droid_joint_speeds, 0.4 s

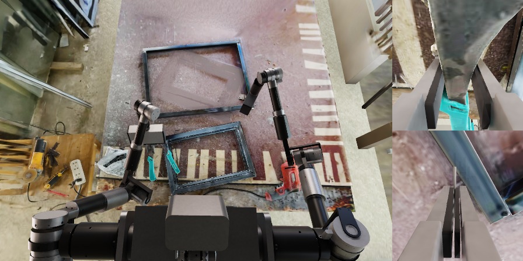R joints 149 -83 -113 -59 25 113 -47, 594 -255 50, 0 0 -100, 90 -44 0, 1. L joints -106 -111 116 -104 -4 147 -40, 348 211 69, -39 -2 -92, 7 -100 0, 17. Camera 75 8 1193, 32 -1 -95, 2 -100 1

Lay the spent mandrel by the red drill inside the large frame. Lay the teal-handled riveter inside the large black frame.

[0.41, -0.26, -0.05, 1.01, -0.07, -0.52, -0.16, 1.00, -0.42, -0.16, -0.47, 0.64, -0.07, -0.61, -1.16, 1.00]
